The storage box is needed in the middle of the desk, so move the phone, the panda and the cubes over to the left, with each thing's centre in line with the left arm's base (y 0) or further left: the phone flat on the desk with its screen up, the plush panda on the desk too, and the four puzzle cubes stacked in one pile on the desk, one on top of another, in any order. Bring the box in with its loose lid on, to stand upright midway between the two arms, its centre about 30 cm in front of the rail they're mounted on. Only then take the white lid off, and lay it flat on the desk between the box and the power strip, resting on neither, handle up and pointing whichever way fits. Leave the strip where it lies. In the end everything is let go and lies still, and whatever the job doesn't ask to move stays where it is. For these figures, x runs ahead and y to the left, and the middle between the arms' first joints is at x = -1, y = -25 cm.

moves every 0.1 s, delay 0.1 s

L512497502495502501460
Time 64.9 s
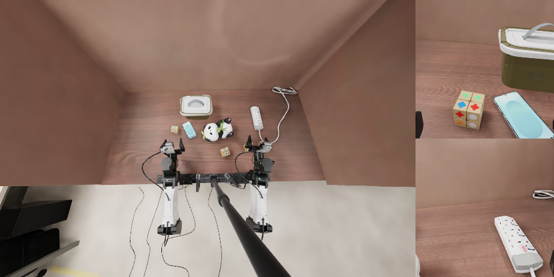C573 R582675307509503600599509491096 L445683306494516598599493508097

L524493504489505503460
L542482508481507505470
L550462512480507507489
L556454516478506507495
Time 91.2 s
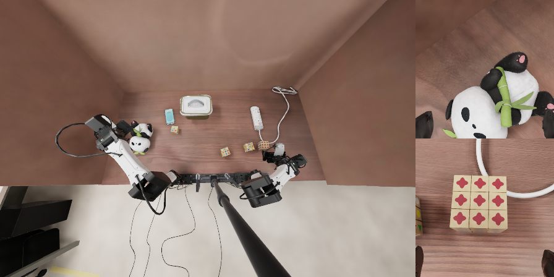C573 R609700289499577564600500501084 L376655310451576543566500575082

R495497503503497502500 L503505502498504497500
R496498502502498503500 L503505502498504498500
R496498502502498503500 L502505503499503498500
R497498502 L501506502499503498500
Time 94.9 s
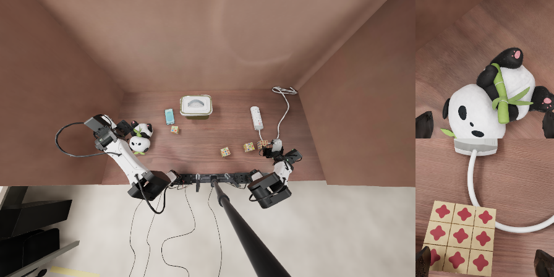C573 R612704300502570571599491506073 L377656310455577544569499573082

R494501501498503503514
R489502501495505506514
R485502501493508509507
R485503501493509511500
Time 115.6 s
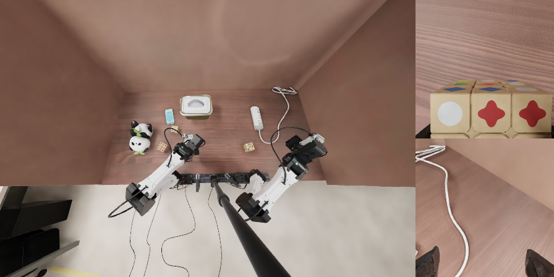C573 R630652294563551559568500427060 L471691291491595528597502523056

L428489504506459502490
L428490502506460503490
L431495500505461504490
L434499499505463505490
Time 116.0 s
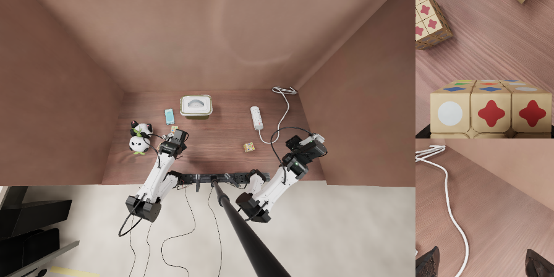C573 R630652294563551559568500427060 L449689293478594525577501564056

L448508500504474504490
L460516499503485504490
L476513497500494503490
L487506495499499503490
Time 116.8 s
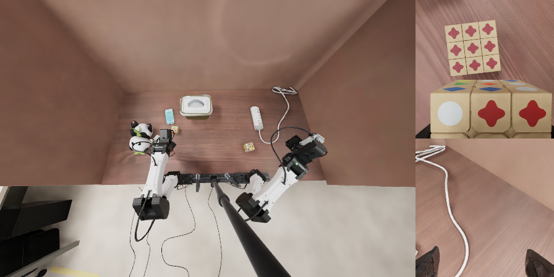C573 R630652294563551559568500427060 L432694293469593521557500582056

L495496500
L496496500
L498497500
L498497500
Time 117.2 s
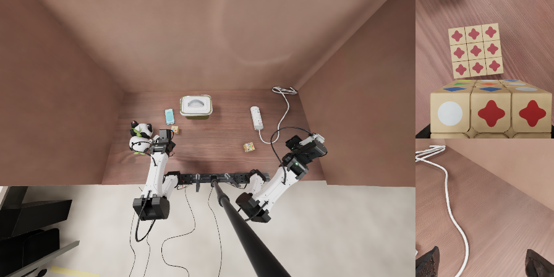C573 R630652294563551559568500427060 L431694293468592521556501583056

hold
hold
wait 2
L489502506
L477504510
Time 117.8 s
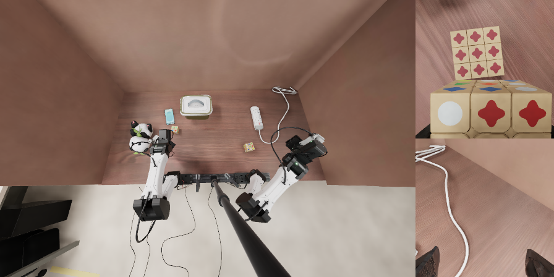C573 R630652294563551559568500427060 L430693293467592522556500583056

L471510513
L472517513496504498490
L482522510496505497490
L492526506496506496490
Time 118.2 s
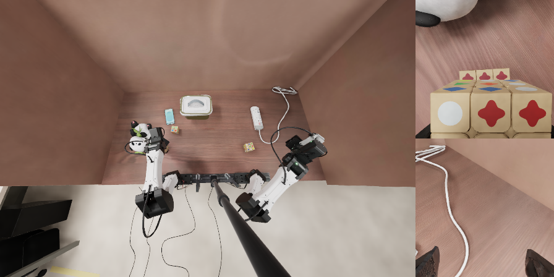C573 R630652294563551559568500427060 L419695298464590523552499585056

L501526502497506496490
L505524499497504496490
L507517499497503496490
L506512499498502496490
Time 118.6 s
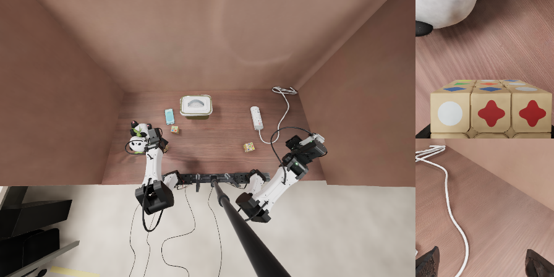C573 R630652294563551559568500427060 L417701299465591523555500584056

L506509500498502496490
L506508500498502496490
L506508500498501496490
L506508500499501496490
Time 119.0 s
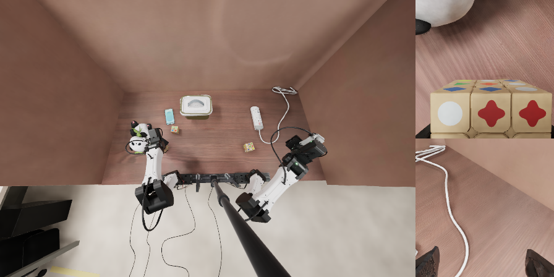C573 R630652294563551559568500427060 L417702299465591522555501583056

L505506500499501497490
L503503500
L502502500
hold
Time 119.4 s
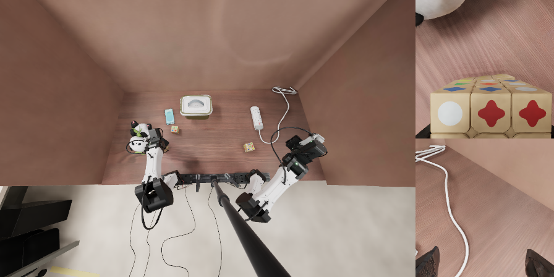C573 R630652294563551559568500427060 L418703299468592522556500583056

hold
L500501500500500500530
L500501500500500500530
L500500500500500500520
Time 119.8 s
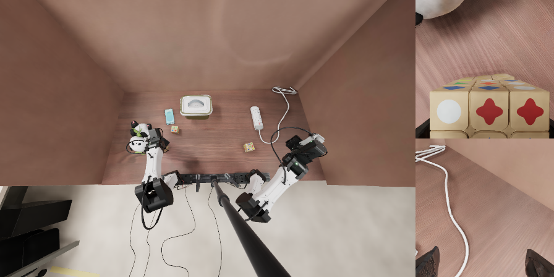C573 R630652294563551559568500427060 L418703299468592522556500583074

hold
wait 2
L502482500501500501500
L504464501503500502500
L510448504505505502500
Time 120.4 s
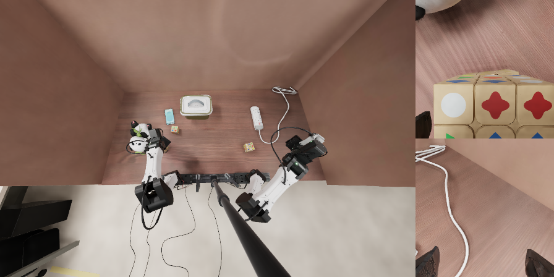C573 R630652294563551559568500427060 L419703296469594518556503583084

L516436513509511503500
L538450511508521501500
L557465509505529500500
L571477507503534499500
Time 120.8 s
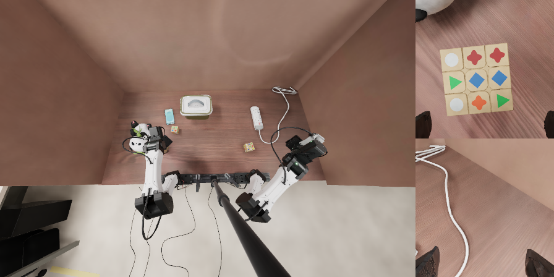C573 R630652294563551559568500427060 L428690296472593523568502574084

L575480507503535499500
L577483506504534499500
L578485505504532498500
L578487504503530498500
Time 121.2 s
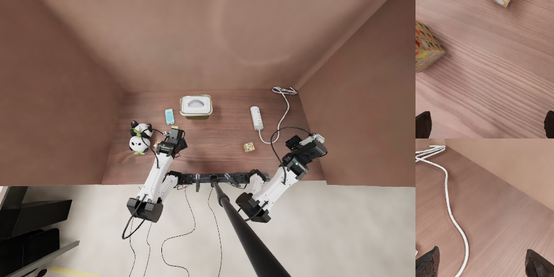C573 R630652294563551559568500427060 L453689296485594530593503537084

L579489503502529498500
L580489504503529497500
L582487505504530496500
L583486504503531496500
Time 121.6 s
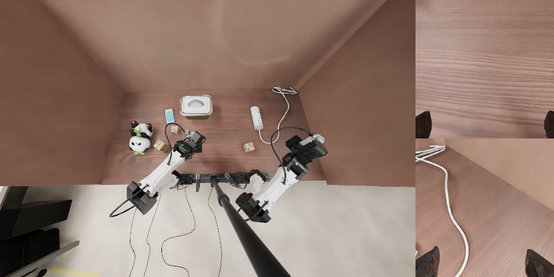C573 R630652294563551559568500427060 L479689296498595532600503500084

L585487503502533497500
L586488502502535497500
L587488501502536497500
L587488499502537497500
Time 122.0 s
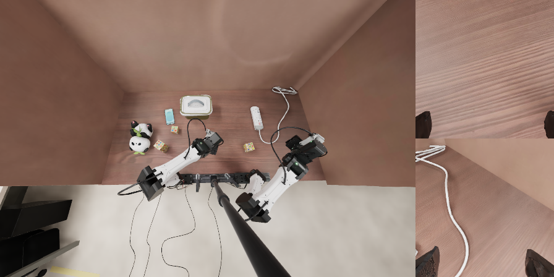C573 R630652294563551559568500427060 L506689297510595531594501466084

L588488499502538496500
L588490498502540496500
L589491497502541496500
L589493495503542496500
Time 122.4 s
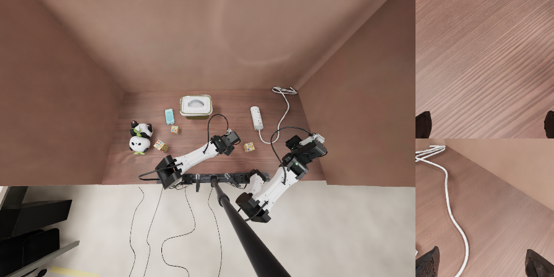C573 R630652294563551559568500427060 L532690298522594525575500434084

L590495494503543496500
L583502494502542496500
L576508494502541496500
L554516494501530496500
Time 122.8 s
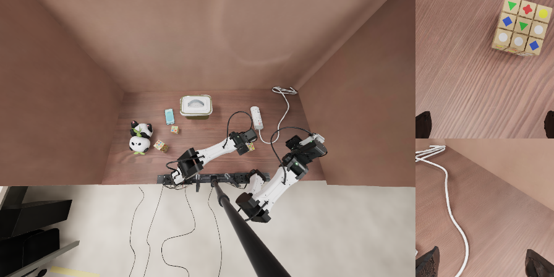C573 R630652294563551559568500427060 L560693299532594514543499410084

L538520494501519496500
L523509494501510497500
L517497495501506497500
L514489495501504496500
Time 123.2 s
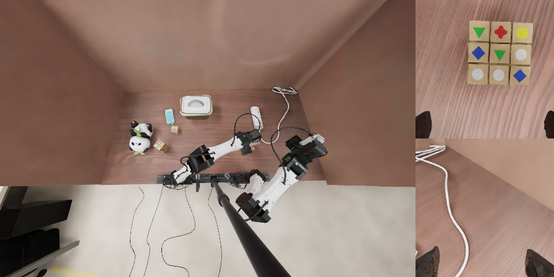C573 R630652294563551559568500427060 L568702299534594508527498404084

L513488496501504496500
L511489495501503496500
L511489495501503496500
L509491496500502497500
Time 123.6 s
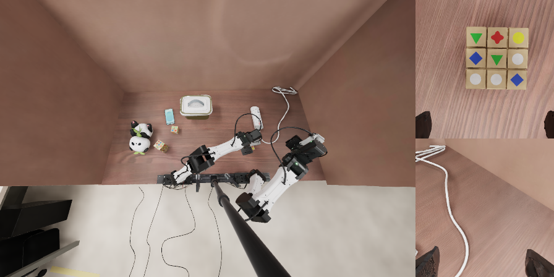C573 R630652294563551559568500427060 L569701298535593508525499403084

L507493498
L504496500
hold
L499503500
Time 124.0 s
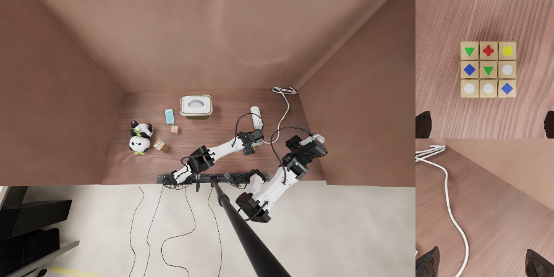C573 R630652294563551559568500427060 L572698298538592507523498403084

L499503500
L499503500
L499503500
hold
hold
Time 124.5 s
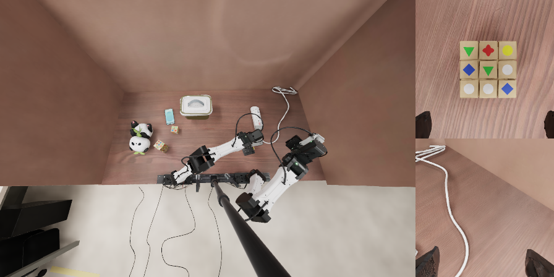C573 R630652294563551559568500427060 L572699298537592507523498403084

hold
L506508500
L512517500
L517530501
L520537502
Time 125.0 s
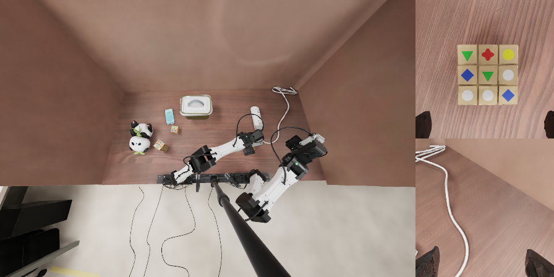C573 R630652294563551559568500427060 L574702298537593507523498403084

L517534503
L514527504
L512518504501498499487
L511512504501498498487
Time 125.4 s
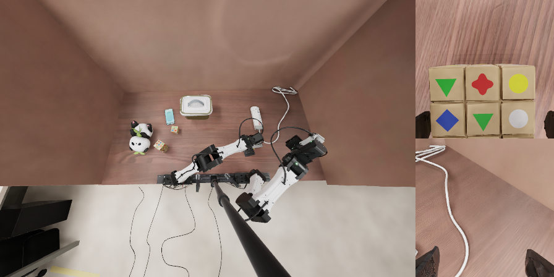C573 R630652294563551559568500427060 L578715298536593506522498402081

L508506503501498498493
L505502502
L504499502
L504498502
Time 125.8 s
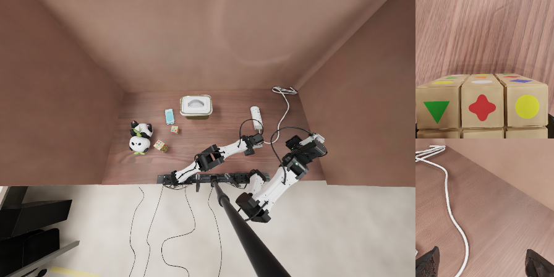C573 R630652294563551559568500427060 L580717298536593506521498402072

L503498502
L503498502
L502499502
L501499502
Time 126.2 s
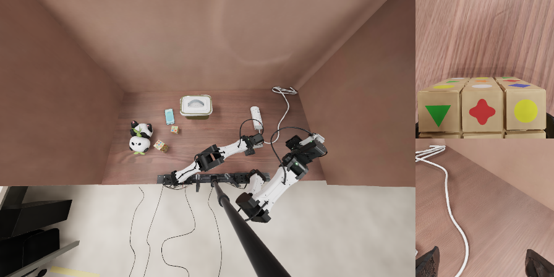C573 R630652294563551559568500427060 L581717298537593506522498403072

hold
hold
hold
L500500501501500500466
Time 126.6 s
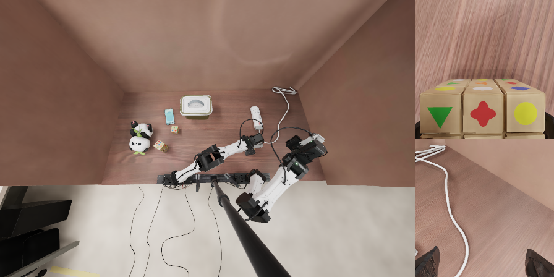C573 R630652294563551559568500427060 L581717299538592506523497403072

L500500500501500500466
L499501500500500501482
L499501499500500500481
L499500500500500500481
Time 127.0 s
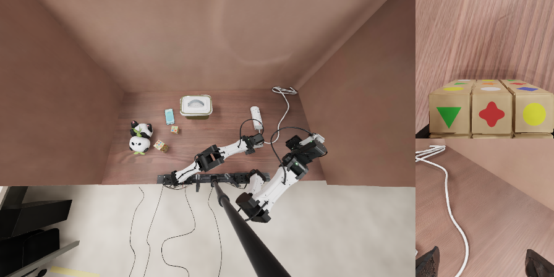C573 R630652294563551559568500427060 L581717299538592507523498403057

L497484499499498501490
L495468499499495501490
L480457499499484501490
L468450501500473500490
L448443502500465500490
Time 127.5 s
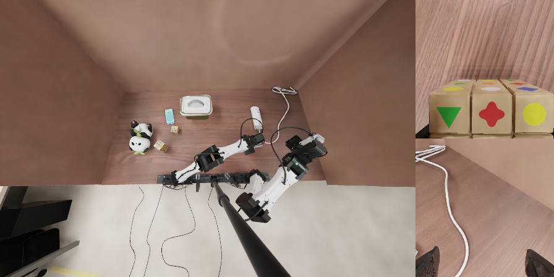C573 R630652294563551559568500427060 L577714298531595507531497405057

L437439505501460498490
L428445507502457498490
L420455508501455499490
L415464508501455499490
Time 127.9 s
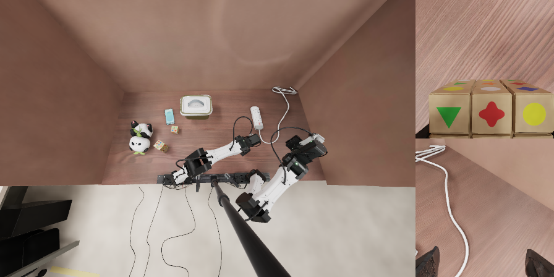C573 R630652294563551559568500427060 L559699296525595517562498422057

L412468510501455499490
L410471510502455499490
L409472508503456499490
L408475507503457499490
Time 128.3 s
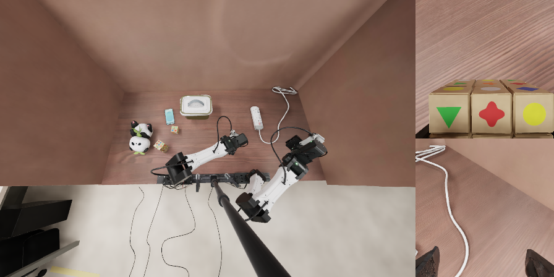C573 R630652294563551559568500427060 L533691296513596525589500455057

L408477506504457499490
L408479505504458500490
L408480503504459500490
L408482502505459501490
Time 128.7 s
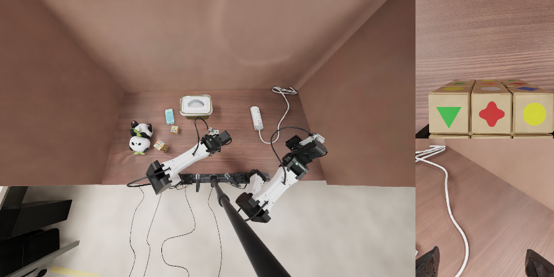C573 R630652294563551559568500427060 L505683297500596529600501495057

L408483501505460501490
L408485499505460502490
L408487498505461503490
L409489496505462503490
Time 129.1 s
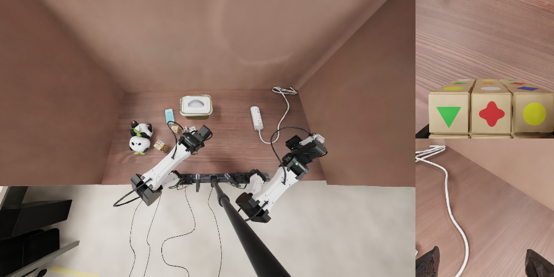C573 R630652294563551559568500427060 L477677298487595529593501538057

L409491495505463504490
L411496493504464505490
L414501490502466506490
L434513490500478505490
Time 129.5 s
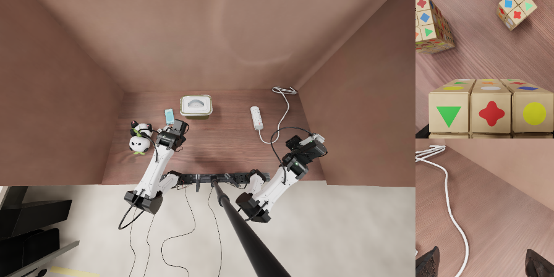C573 R630652294563551559568500427060 L449674299474593525567498574057

L453522491500491504490
L475519489498499504490
L488511488497502503490
L495504491498503502490
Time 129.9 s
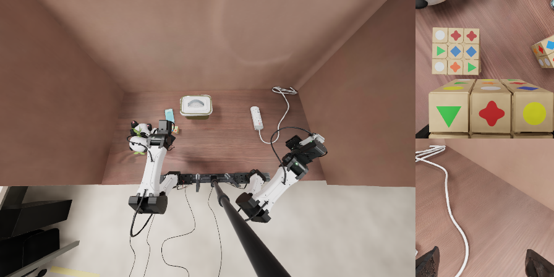C573 R630652294563551559568500427060 L435679299468592522554499584057

L495502492
L495502491
L495502491
L496502493
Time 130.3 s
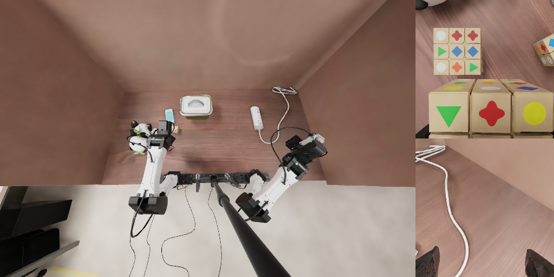C573 R630652294563551559568500427060 L434679298468592522556500583057

L497501496
L498501498
hold
hold
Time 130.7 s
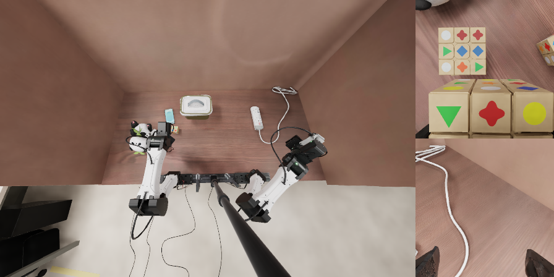C573 R630652294563551559568500427060 L434679297468592522557500582057

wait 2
L489502501
L479505503499499500490
L471508505
L469511506497503499490
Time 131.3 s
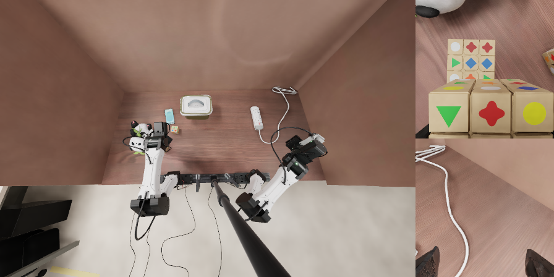C573 R630652294563551559568500427060 L428680297466591522553500585057

L475517506496505498490
L481522505496506497490
L492524504497507496490
L499523503497506496490
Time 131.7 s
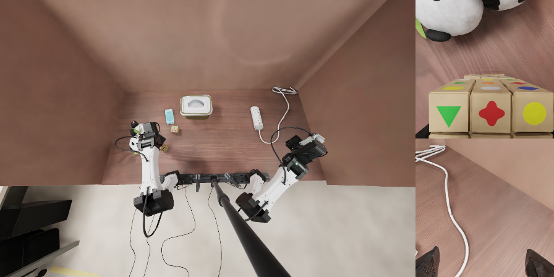C573 R630652294563551559568500427060 L418684298464591521552501585057

L504520503498505496490
L505516503499503496490
L504510503500502497490
L504505504500502497490
